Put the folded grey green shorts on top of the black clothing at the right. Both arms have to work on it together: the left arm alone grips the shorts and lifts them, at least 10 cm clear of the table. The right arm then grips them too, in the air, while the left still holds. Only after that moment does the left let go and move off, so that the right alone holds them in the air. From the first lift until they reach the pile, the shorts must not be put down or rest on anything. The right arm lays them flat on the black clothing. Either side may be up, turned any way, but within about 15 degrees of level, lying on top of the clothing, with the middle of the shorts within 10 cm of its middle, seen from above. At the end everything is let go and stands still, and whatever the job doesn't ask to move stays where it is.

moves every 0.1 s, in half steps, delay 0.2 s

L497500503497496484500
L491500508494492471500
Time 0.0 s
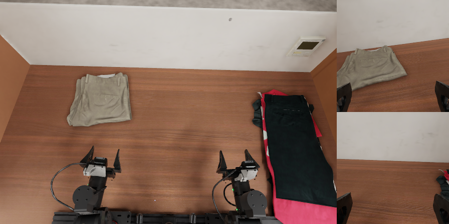C566 R561681298495506600600501505092 L443685302509509599599508490092

L488500511492488458500
L486496512492486451500
L483492514493484448500
L483488514496484446500
L483482516498484445500
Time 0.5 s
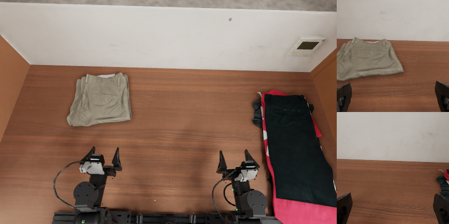C566 R561681298495506600600501505092 L442689303507515599599489495092

L480478517500482446500
L480480519500480448500
L480478519500480448500
L478476523500478446500
L478470525502478446500
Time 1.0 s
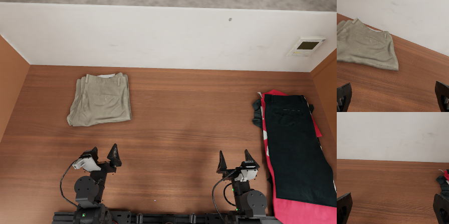C566 R561681298495506600600501505092 L440692306504521598591458505092

L477466528504476447500
L476466530506476447500
L475468532506474447500
L475472534506474447500
L474474536507474450500
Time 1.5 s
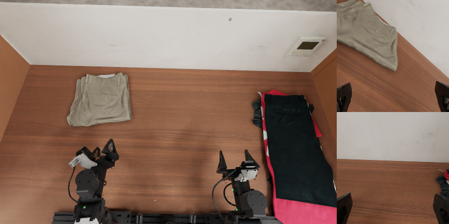C566 R561681298495506600600501505092 L438695309500527596572433519092

L474476538507474450500
L472480542505472449500
L471482546507472450500
L470488549507472450500
L469496553507470450500
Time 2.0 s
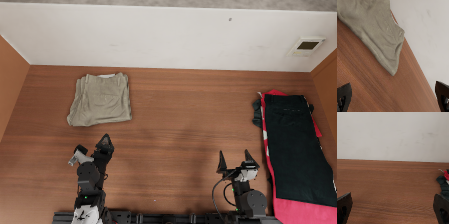C566 R561681298495506600600501505092 L435699313495532595547417530092

L469508559507470450500
L469516566507470452500
L470528570505474458500
L470530568506478466500
L474520557508482475500
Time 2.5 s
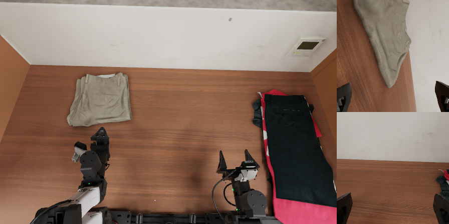C566 R561681298495506600600501505092 L431706323490536593512408537092

L478514550507486483500
L481508548507490490500
L481506548508492494500
L480502544508492496500
L482498538507494498500
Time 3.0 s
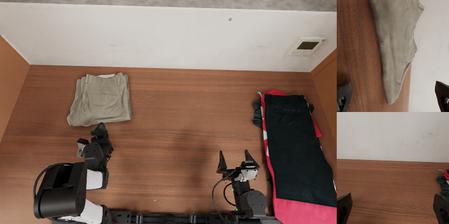C566 R561681298495506600600501505092 L429714331488539591497408539092

L484500531505494497500
L485504527503494499500
L485506527
L485510527
L486512525
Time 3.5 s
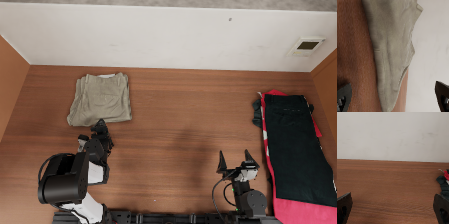C566 R561681298495506600600501505092 L428715336487536593495407536091

L486514519
L488514511
L487512507
L487514507
L487514507
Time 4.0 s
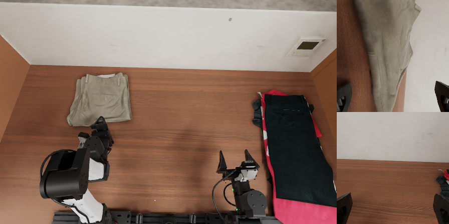C566 R561681298495506600600501505092 L428715339487534593495406534091

L487512507
L487512507
L487512507
L487514507
L487512507
L489512503
L491512501
L491512501
L489512501
L489512501
L489512501
L491512501
L491512501
L491512501
L492512500
L490512514
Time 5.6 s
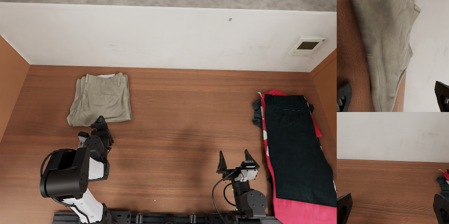C566 R561681298495506600600501505092 L427715339487534593495406534091

L488510526
L487508536
L489508536
L489508536
L488508538
L489508541
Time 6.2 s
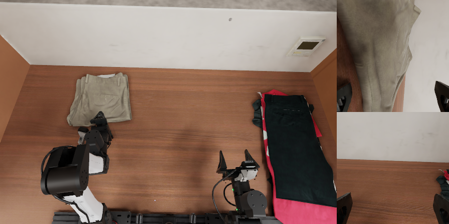C566 R561681298495506600600501505092 L426715345486535593495406534091

L488508545
L488508546
L487508548
L490510547
L490510547
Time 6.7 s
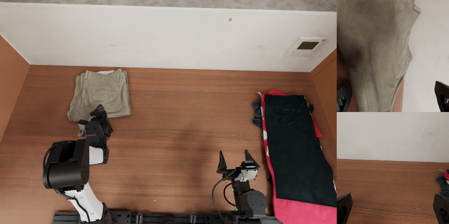C566 R561681298495506600600501505092 L424715354486535593494406535091

L490510547
L490510547
L490510547
L490510545
L493510537
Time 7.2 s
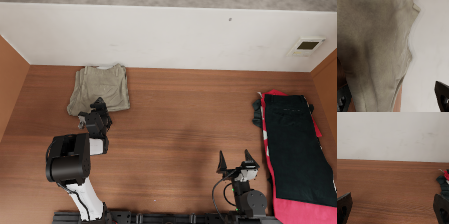C566 R561681298495506600600501505092 L423715363485535593494406535091

L494494534
L494478534
L494478525
L497480518
L498480514506500502500
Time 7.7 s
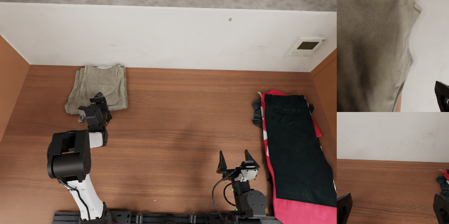C566 R561681298495506600600501505092 L421715370485538591494407537091

L498480514506500502500
L498480514506500502500
L498480514506500502500
L496480513
L496480511506500502500
L496480511506500502500
L496482511506500502500
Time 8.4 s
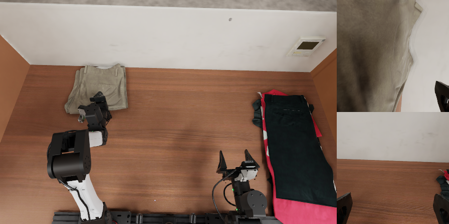C566 R561681298495506600600501505092 L421715370485539591494408538091

L496480511506500502500
L496480511506500500500
L496480511506500500500
L498480512506500502500
L497480510506500502500
L497480510506500500500
L497482510506500500500
L497482510508500500460
L497482510510500501460
L499474510516500503460
L500470508518500503460
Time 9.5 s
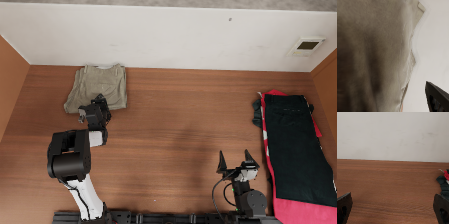C566 R561681298495506600600501505092 L421717370485540590494408540061

L501474504518502503460
L505488497514502502477
L509512490506502502486
L510514488510502501487
L510510488510502503487
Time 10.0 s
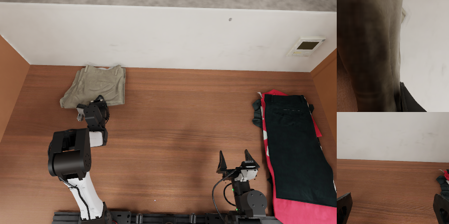C566 R561681298495506600600501505092 L420712372484529594495404528015

L510506488508504502490
R492492506501496490500 L512474474510504503490
R484484510502494480500 L515448459514504502490
R479476512504492472500 L518422449518504503490
R479466514508492467500 L520396448522504505490
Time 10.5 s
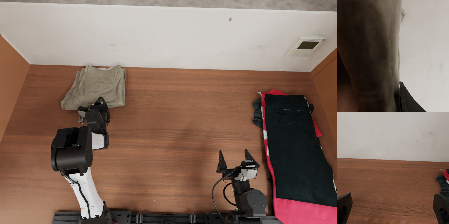C566 R560681299494507600600499506092 L420714370483524596495403524014

R483454516511494466500 L521376452527506506490
R485448516511494464500 L522360457534506506490
R482446517514494462500 L528346463537514507490
R479446521516494463500 L536344465537522507490
R479450521513494464500 L542354467536526507490
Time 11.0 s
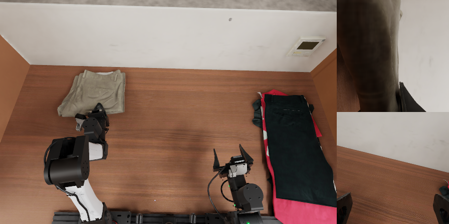C566 R555680302487509599597481515092 L422706359483521596496402521014

R474450523515494459500 L553366470533538508490
R468444528518492455500 L559378470531544509490
R461446532519492452500 L564392476529552509490
R458450535520492450500 L569398480526556510490
R454454534522492450500 L572408483524558510490
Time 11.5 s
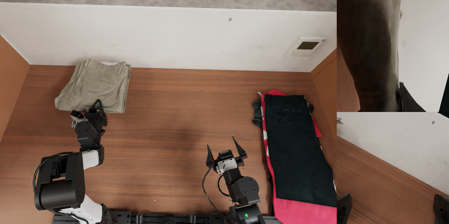C566 R548676306480508598588457522092 L428689355499509600498400509014

R451456535522494448500 L575406488526560510490
R448460534522494448500 L573396493530560511490
R445462535524494449500 L571388499534560513490
R444468533526494451500 L570386499536560511490
R440468532526494451500 L570394497534560513490
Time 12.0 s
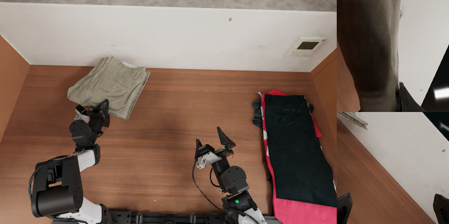C566 R535674313472508596567430526092 L438686354529509595498400510014

R434476530526494451500 L569410494528562511490
R431478527527494452500 L568424492526560512490
R428486524527494454500 L564436489522560509490
R426490521527494454500 L562442484522560509490
R430494518526494456500 L556458475517556507490
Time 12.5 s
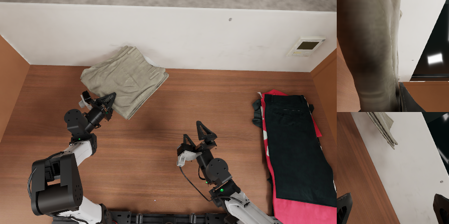C566 R520675318464506593539411521092 L449676355559501581500400502014

R437494514525496460500 L550470467513550506490
R448492511523498467500 L542478465513544504490
R470484509517500480500 L531472474515532505490
R474482509515502484500 L525476474515528505490
R474480509516502488500 L520474475516524503490
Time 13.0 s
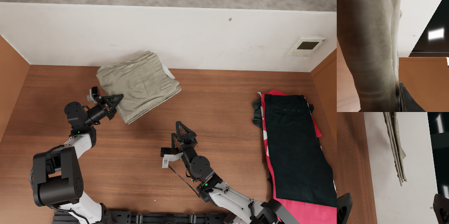C566 R507679319458506591513402513092 L456677353578502562499400504014

R470484508516500490500 L518480476514522502490
R475486507513500492500 L515482478512520502490
R477484506511502493500 L515482478510518503490
R479482506511502493500 L513482477510518503490
R479480506512502495500 L513482479512516502490
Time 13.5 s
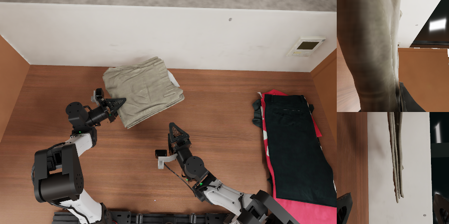C566 R502681319457506590503400508092 L459679350584502554498400506014

R481482507512502495500 L511482478514516502490
R483482507509502497500 L510484480512514502490
R489480509509502499500 L510484482510512503490
R491474508508502502500 L507482485511510504490
R493476508507502504500 L507478485514510502490
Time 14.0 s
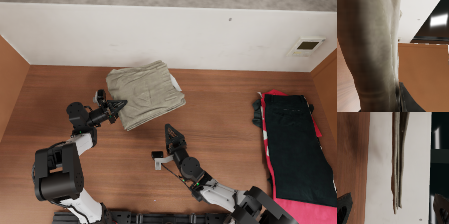C566 R499682319456506590497400505092 L460680348586502550498400508014

R493474508507502504500 L506474487516510503490
R493476508507502504500 L506476487514510502490
R493476508507502504500 L506478487512508502490
R493476508507502504500 L505478489511508504490
R494476506507502504500 L505478489511508504490
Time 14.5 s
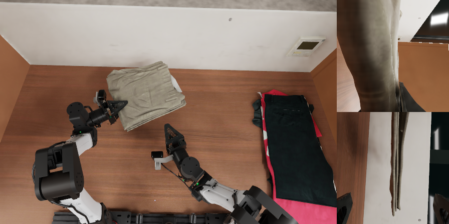C566 R499682319456506590496400504092 L460681348587502549498400508014

R494476506507502504500 L505476489514508502490
R494476506505502506500 L505470489518508503490
R494478506505502506500 L505472489514508502490
R494476506505502506500 L505476489512508502490
R494476506505502506500 L505476489512508502490
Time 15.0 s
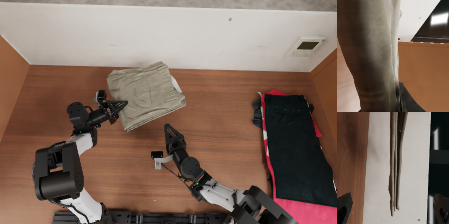C566 R499682319456505590496400504092 L460681348587502549498400508014

R483478535503502505490 L505476489512508502490
R470478562501504504490 L505476489512508502490
R471480558501502504495 L505476489512508502490
R477484560501502504490 L505476489512508502490
R475486559501500504490 L505476489512508502490
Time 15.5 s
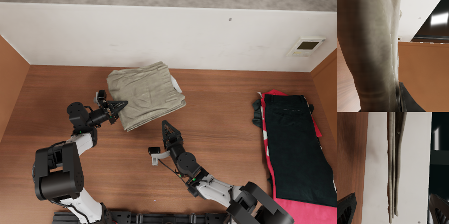C566 R496681324457506590496400504082 L460681348587502549498400508014

R473486561499500504495 L505480489508506502490
R481486540 L502482492506504502490
R483482535500498506490 L501482496508502502490
R483484535500498506490 L501480496508502502490
R482486536500498506495 L501480498508500502490
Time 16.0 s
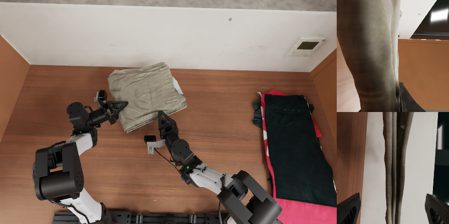C566 R493681333459508591495400506070 L461681346588501547498400507014

R486486531500498506500 L501480498510500503490
R487486527500498506500 L501480498508500502490
R487486527500498506500 L501480498508500502490
R487486527500500506500 L499480497508500502490
R487486527500500506500 L501480498510500503490
